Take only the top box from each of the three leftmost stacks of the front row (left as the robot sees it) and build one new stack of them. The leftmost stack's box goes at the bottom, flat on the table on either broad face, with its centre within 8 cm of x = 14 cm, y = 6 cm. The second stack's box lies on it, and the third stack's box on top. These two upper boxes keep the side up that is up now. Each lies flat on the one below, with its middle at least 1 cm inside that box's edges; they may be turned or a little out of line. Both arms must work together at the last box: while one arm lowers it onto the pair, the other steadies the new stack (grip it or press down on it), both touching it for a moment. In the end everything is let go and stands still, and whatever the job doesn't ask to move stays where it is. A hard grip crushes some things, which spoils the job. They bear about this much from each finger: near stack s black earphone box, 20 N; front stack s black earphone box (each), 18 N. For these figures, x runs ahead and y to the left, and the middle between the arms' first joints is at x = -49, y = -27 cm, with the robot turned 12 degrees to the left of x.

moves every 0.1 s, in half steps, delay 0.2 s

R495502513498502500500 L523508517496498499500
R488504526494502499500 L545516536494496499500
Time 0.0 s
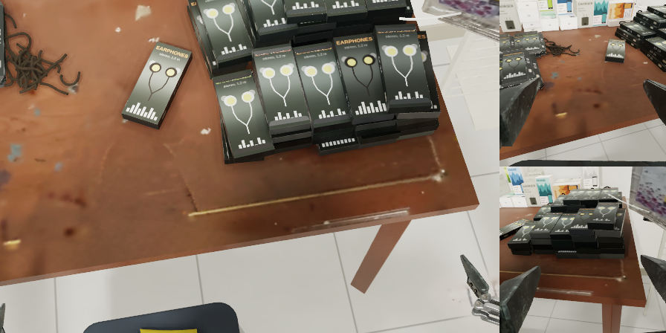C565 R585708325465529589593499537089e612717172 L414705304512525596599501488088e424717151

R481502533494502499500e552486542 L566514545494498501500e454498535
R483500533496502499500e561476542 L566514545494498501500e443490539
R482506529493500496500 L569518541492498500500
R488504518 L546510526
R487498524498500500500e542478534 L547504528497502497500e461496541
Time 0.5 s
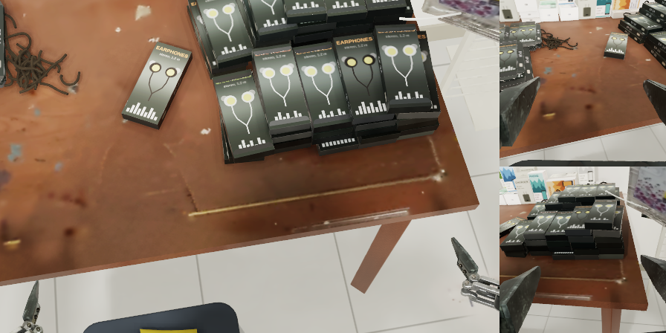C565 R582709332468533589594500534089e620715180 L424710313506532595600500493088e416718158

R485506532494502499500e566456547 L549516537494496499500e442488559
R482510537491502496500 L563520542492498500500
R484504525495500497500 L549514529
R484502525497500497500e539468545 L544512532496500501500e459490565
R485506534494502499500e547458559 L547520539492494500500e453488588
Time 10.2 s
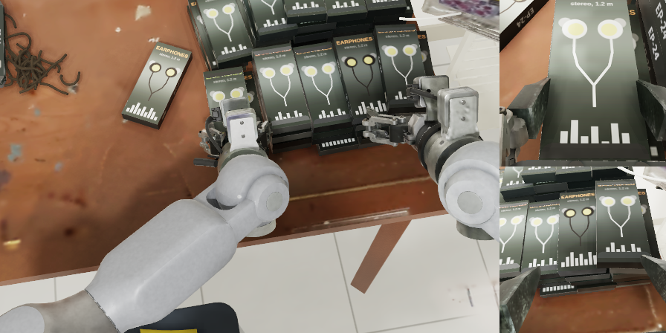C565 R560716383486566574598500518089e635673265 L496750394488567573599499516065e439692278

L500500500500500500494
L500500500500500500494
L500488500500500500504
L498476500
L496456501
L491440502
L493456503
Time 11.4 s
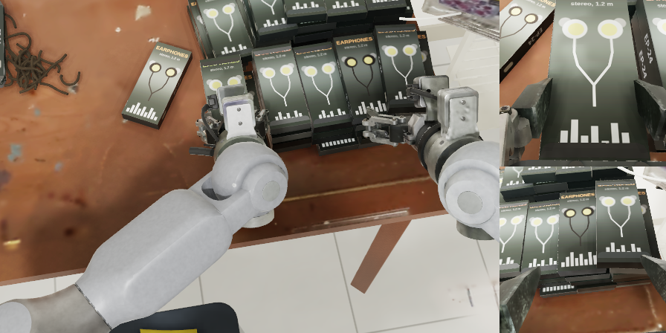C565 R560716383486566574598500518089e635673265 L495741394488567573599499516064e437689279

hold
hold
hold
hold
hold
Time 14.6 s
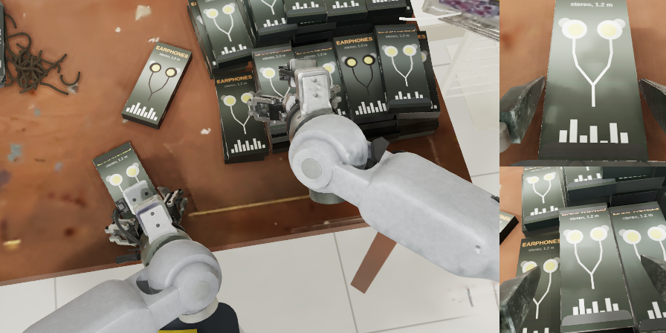C565 R519731400486566574598501518089e603674292 L455759360464567565587499550084e410697260

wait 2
L496474499
L494452499
Re502482502 L497444503
Re501480504 L498456502502506500500
R502494502 L493468496502510500500
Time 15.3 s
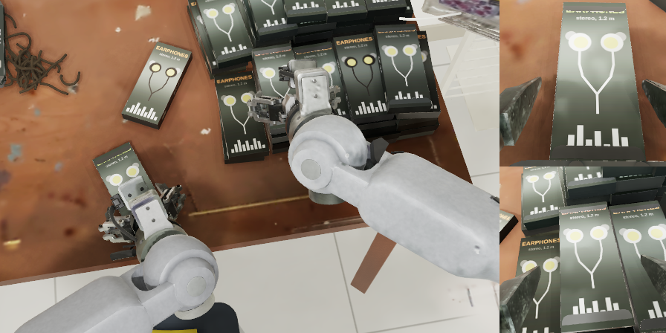C565 R519732400486566573598501518089e603674292 L454754360463567564587500550087e408695260

R502496500 L490472498500510500500
L495476497500508500500e477470495
L498476500502506498500e480470498
L496482499502506500500
Re499482504 L497486497500506500500
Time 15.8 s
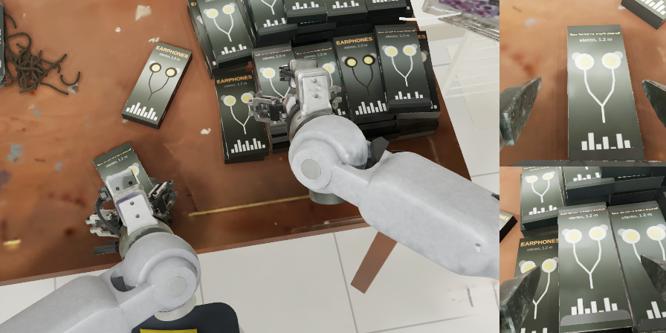C565 R519731400486566574598500518089e603672293 L452747360468567567590500544087e403690258

Re499482504 L497486497
L496484499500506500500
L500488500
L500494500e495482503
L506496499e499486506
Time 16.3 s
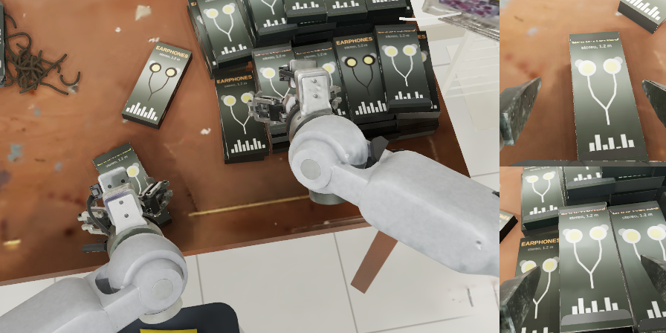C565 R519731400486566574598500518089e603670293 L450744360470567568592500540087e400687256

L502496500
hold
hold
hold
hold
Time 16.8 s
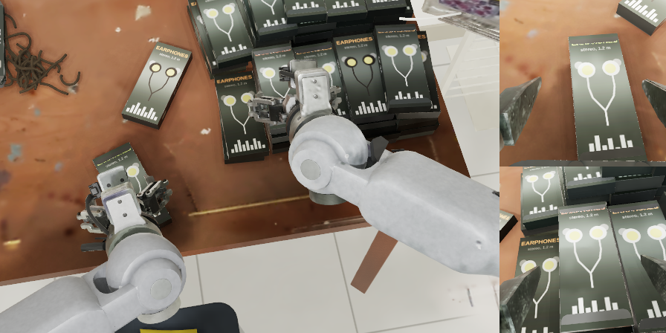C565 R519731400486566574598500518089e602670293 L450743360471567568592499540087e398684255

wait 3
R494512517 L484496499502514500494
R489524534 L468494495502528500494
R489538541 L455494490500532500488
R491546541 L463492492500534500488
R496542528 L463492492502534500488
R501534516 L461494492502534500488
R500526508 L459496491500532500488
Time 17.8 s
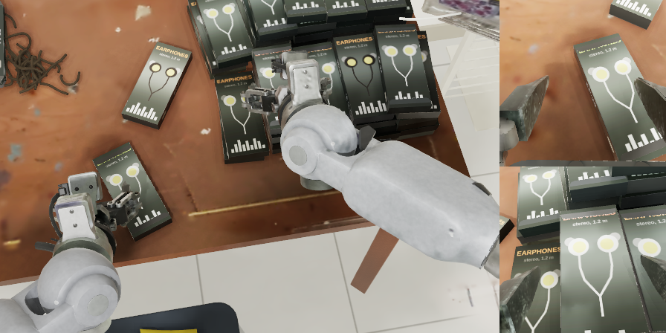C565 R516738408486566574598501518089e596672296 L443742359490566574599499514073e386678241

R502518502 L457494493500532500488
R494510499 L454494494502532500488
R488506497 L450496493502530500488
R484508497 L452496494500530502488
R485510495 L450496495500530502488
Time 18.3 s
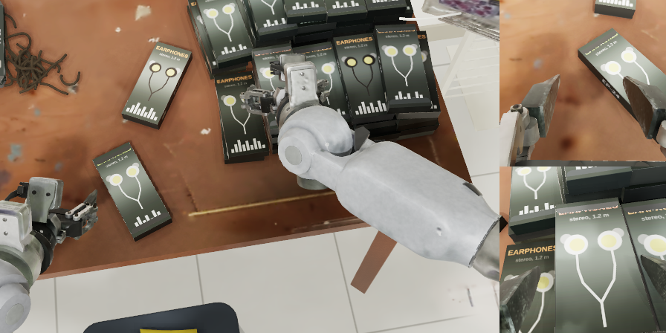C565 R516742410486566574598501518089e593673296 L434740356516564575598499481055e378670226

R491516496498498500494 L449494497500530500488
R496518499498498500494 L447496497502530500488
R502514500500500500488 L463496502502516500488
R500508498500500500488 L476500505500500500488
R498504498500500500488 L498500502500500500488
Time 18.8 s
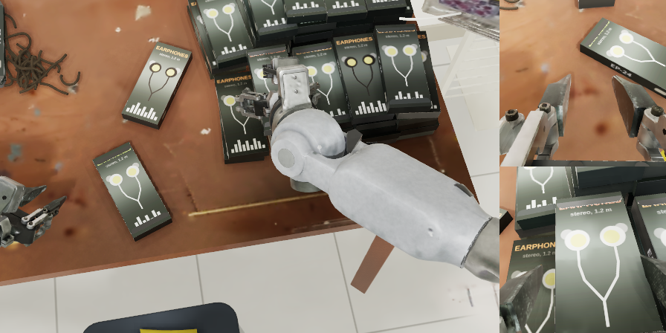C565 R513744409485566573598501519083e592674297 L424738355536564568589500454036e376666220

R498504498500500500488 L502500500500500500488
R500504500500500500488 L502500500500500500488
R500504500500500498488 L502500500500500500488
R500502500500500498492 L502500500498500500490
R500502498498500500494 L502500500498500500492
